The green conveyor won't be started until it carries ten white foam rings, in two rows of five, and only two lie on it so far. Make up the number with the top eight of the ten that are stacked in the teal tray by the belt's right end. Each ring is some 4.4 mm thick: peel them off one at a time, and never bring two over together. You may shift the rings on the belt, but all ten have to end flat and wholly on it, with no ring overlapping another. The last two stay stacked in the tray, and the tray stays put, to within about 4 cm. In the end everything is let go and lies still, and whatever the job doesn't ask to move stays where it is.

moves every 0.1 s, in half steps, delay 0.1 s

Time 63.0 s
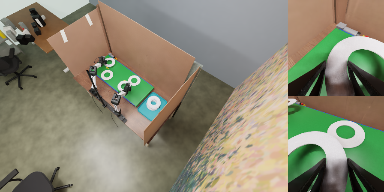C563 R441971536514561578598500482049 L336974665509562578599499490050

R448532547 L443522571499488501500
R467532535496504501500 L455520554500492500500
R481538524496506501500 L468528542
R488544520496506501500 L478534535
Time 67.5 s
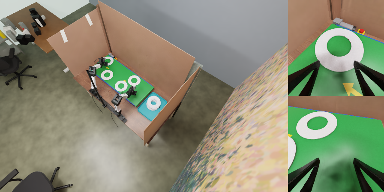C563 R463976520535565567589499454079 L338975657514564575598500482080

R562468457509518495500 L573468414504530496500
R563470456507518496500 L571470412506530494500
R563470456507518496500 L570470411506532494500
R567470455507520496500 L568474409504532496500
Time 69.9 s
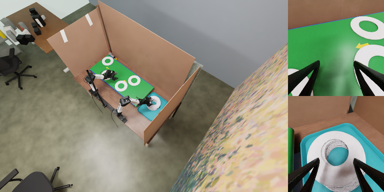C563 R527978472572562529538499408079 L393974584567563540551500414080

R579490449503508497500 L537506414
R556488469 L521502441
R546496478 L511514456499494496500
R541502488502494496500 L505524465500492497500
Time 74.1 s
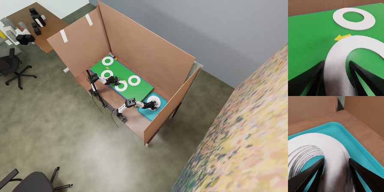C563 R544989460575561526533500405056 L403986565571561535546498411057

R497504500500500500491 L498502504501498501491
R497504500500500503491 L498502504501498501491
R496504498500500503491 L498502504500498500491
R497504500500500500491 L500502503500498500495
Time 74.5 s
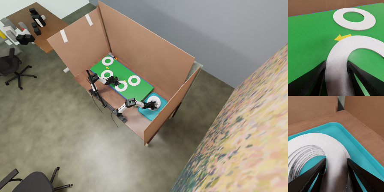C563 R544989460575561526533500405049 L403986565571561536546498411050

R497502500500500500495 L500502503501498501495
R497504500499500501495 L500502503501498501495
R497504500499500501495 L498502504500498500506
R497504500500500500506 L498502504
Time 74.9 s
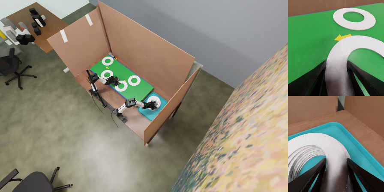C563 R544989460575561526533500405048 L403986565571561536546498411049

R497498500 L500500503
R497496500 L500498503
R497488500502500496500 L500494503501500499500
R497482500502500493500 L500488503
R497472500502500493500 L500484503504500496500
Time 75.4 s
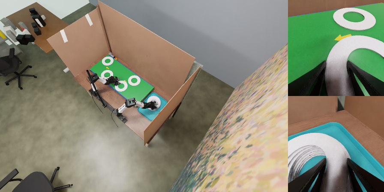C563 R544988460575560526533500405048 L403986565571561536546498411049

R497462500502500493500 L500478503504500493500
R497444500502500496500 L500468503504500493500
R497426500500500500500 L501456501506500492500
R494414506500500500500 L504440502503500494500
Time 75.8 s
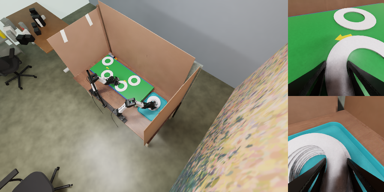C563 R543988460574562526533500405049 L402986565570561537547499412049

R500404514502500496500 L510426502502502496500
R502398520502500490500 L510412510502504493500
R504392524503500486500 L515400522503506489500
R509402524503500483500 L522404523506506483500
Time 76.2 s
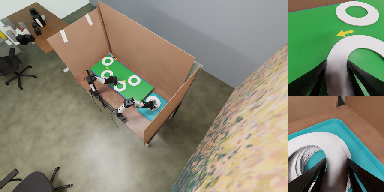C563 R539984460569568525533501405049 L397984564564568536549500413049

R512416521503502483500 L532414519508506479500
R514432514503502486500 L535430508506508480500
R513438510503504486500 L531440503505508482500
R513438510503502486500 L532436505505508482500
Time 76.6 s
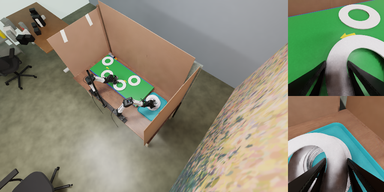C563 R539981461570566526534501406049 L397981566563568537550501414049

R513440510503502486500 L532436505505508482500
R513446510503502489500 L528446503503508483500
R510460507503502492500 L517468500502506490500
R506482503 L507488499500504494500
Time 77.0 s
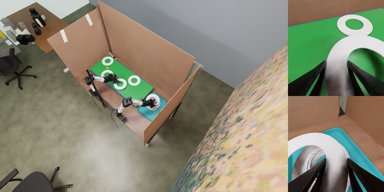C563 R540976462573563526533500406049 L400974567568563537549500413049

L504496499
R499506499 L501496501
R500506500
R500506500
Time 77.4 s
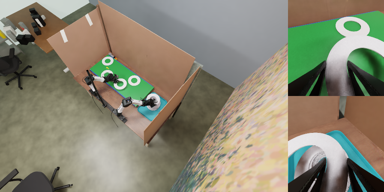C563 R541973463575561526532500405049 L401973567570562536547498412049

R500506500
R500506500
R500506500
R500504500
R500506500
R500504500
R500504500
R500504500
R500504500
R500504500
R500504500
R500504500
R477504516499498501500 L477502514499498501500
R453504534499496501500 L454504527499496501500
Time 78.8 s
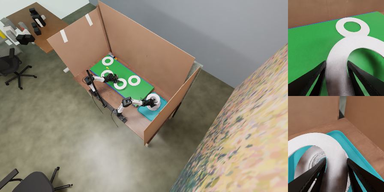C563 R541973463575561526532500405049 L401972568570561536547499412049

R431506547499490501500 L436506534499490501500
R420500549500488500500 L430518525496488504500
R423490544501486499500 L432522521494486506500
R423488544501486499500 L432522521494486506500
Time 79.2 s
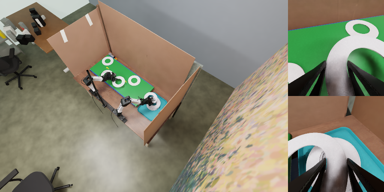C563 R532974471572562530538500408049 L391970576567559544555500416049

R421492545500482500500 L432522524494484503500
R420496546500480500500 L432522524494482503500
R420498546500480500500 L432524524493480504500
R417500546500478500500 L433520525494480503500
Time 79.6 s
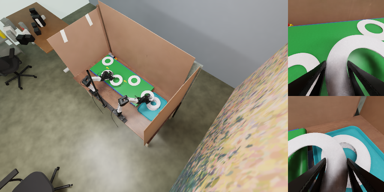C563 R521973479569562536546500411049 L380971582561559552565500424049

R416500548500476500500 L430520525494478503500
R416500548501474499500 L430524525493478504500
R417500549501472499500 L432524524491476503500
R415500551500472500500 L430524525491476503500
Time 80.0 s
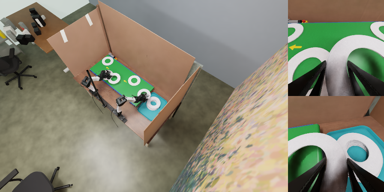C563 R511973486566562542554500416049 L370970589555559559574500432049

R414502549500470500500 L430524525491474503500
R414502549500470500500 L430524525491472503500
R414504546500470500500 L430524525491470503500
R413504548501470501500 L427524528491468503500
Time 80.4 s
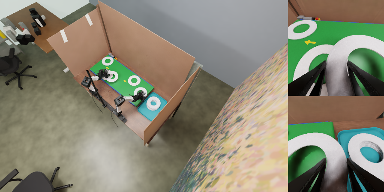C563 R499973496559562552566499425049 L358970596545559567583500444049

R413502548501470501500 L426524530493468501500
R414502546501470501500 L426524532492468500500
R414504546500470500500 L429526535492468500500
R411506543499470501500 L430526537492468500500
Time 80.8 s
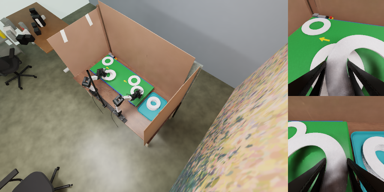C563 R487972505551562560576500436049 L346971602533559573591500458049

R413506542499472501500 L431518541494468500500
R414506541501472501500 L433510545496466498500
R413508539500472503500 L432504551497466500500
R413510539499472501500 L432502551497468500500
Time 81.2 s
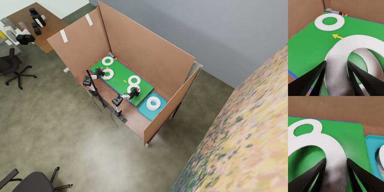C563 R476972514542561567585499447049 L335973607521561576596500474049

R414508541499472501500 L430504551499468499500
R414508538499474501500 L430506548499468499500
R417508538499474501500 L430508548497468497500
R419508539499474501500 L430508548497470497500
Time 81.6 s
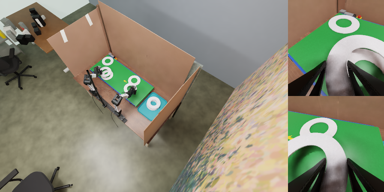C563 R464972523533561572591499459049 L323973614509561579599500489049

R421508539499476501500 L428506549499470499500
R423508544499478501500 L430506548499472499500
R425508547499478501500 L430508548499472499500
R430510548499480501500 L430510548499472499500
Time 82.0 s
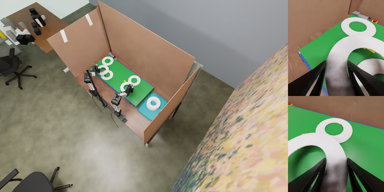C563 R451972530523561576596499472049 L312973621498561579600500503049

R433516545497484503500 L431514547497474500500
R433518545497484503500 L431516547497474500500
R435520545499492501500 L430520545497482497500
R444522543 L434524541497488497500
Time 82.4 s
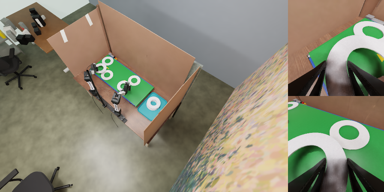C563 R440972538514561578598500482049 L302973627489561579599500514049

R461522529 L454524530497494497500
R477530519496506501500 L474530528
R487534515497506500500 L487536524
R487536515497506500500 L487540521
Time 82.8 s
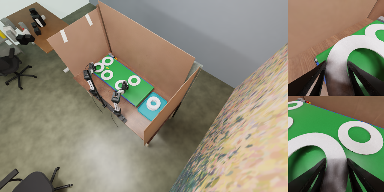C563 R431974544512561578599500485049 L292975632483560578598500521049

R486536511 L488540517496504498500
R493528507 L494530517
R498524504 L500526514
R501526501 L503528511
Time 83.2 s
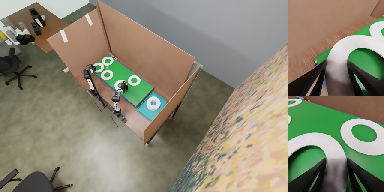C563 R428978546512561578599500484049 L289979634483561578598500521049

R501528499 L503532509
R500530497 L504534504494502497500
R500532494 L504538502494502497500
R499536493 L504540502494502497500
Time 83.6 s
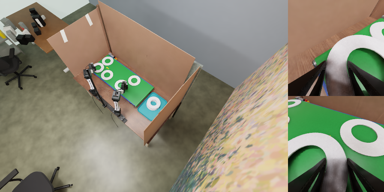C563 R429979547513560579599499484049 L289980635483560579598500520049

R499534490 L506540500493502496500
R497532489493500501500 L506540497492502497500
R499528487493500501500 L506534497492502497500
R499528487494502503500 L506532497492502497500
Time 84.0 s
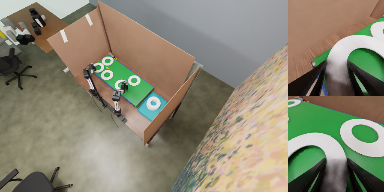C563 R429980548513560579599499484049 L289981635483559579598500520049

R497528486494500503500 L506532497492502497500
R497528486493500501500 L504530499494502497500
R497528486493500501500 L504524499494502497500
R497522489 L503512500
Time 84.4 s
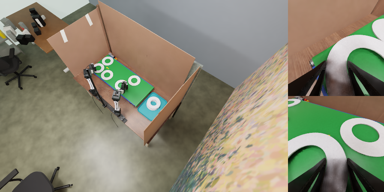C563 R429981548513560579599500484049 L289984635484561578598500520049

R497514491
R499506496
hold
hold
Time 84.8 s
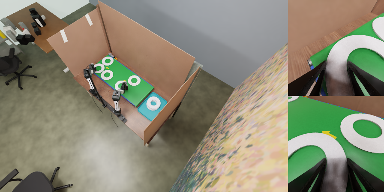C563 R429984546513562577599500484049 L290985635485562577598499519049

hold
hold
hold
hold
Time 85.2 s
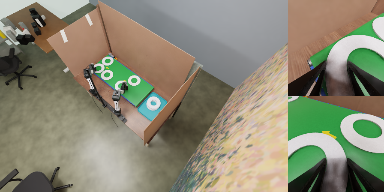C563 R429984546513562577599500484049 L290985635485562577598499519049

hold
hold
R500476500500500500532 L500478500500500500531
R500454500500500500532 L500456500500500500531
R501428504503500500516 L500430503504500502517
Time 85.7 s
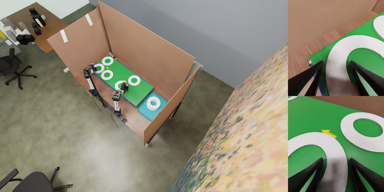C563 R428984545513564576599500484071 L290986634486564575598499519071

R504400513509502497500 L498400507511500503500
R530400505514504497500 L521406496514502503500
R554410490518506496500 L546428481514504503500
R570434472514508497500 L564458466508510503500
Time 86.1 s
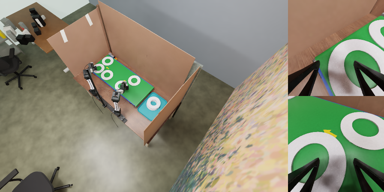C563 R428980543512567573599500484079 L290978634486565575598499519080

R579458455509512497500 L577488448501516501500
R570472449506512497500 L576498444500518500500
R566476448504512499500 L573496444500518500500
R568472449507512499500 L577490448503522500500
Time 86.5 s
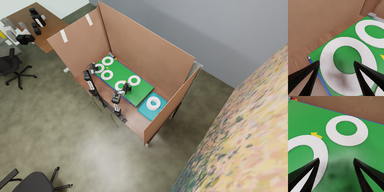C563 R442975536521564574596499473079 L301974628492563577599499511080

R568470449509514497500 L582490447503526500500
R568472449509514497500 L582494444503528500500
R567472452507514496500 L582496444503530500500
R569472451506516497500 L582498444503530500500
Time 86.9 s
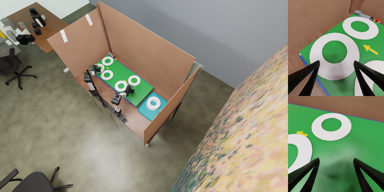C563 R452976528528564571593500463079 L311973623500563578600499501080

R569470451507516496500 L580498445503530500500
R568472449507516496500 L582498444503532500500
R566474448506518497500 L582498444503532500500
R568474449506518497500 L580500442501534501500
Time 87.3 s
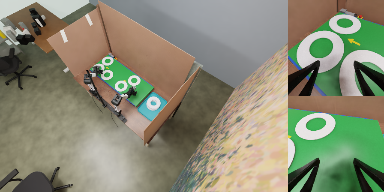C563 R464976519537564567588500452079 L323973616512562577599499486080

R568472449507518496500 L579502441500534500500
R569474448507520496500 L578504439500534500500
R569476448507520496500 L578506437500534500500
R570474449506520494500 L578508437500534500500
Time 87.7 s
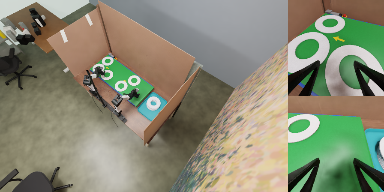C563 R476975509547564561580500440079 L336972609526561575595499468080

R570478449504520496500 L576510435499534501500
R573478449504520496500 L576510435499534501500
R577480451504520496500 L573508435499534501500
R580480454504522496500 L571508435499532499500
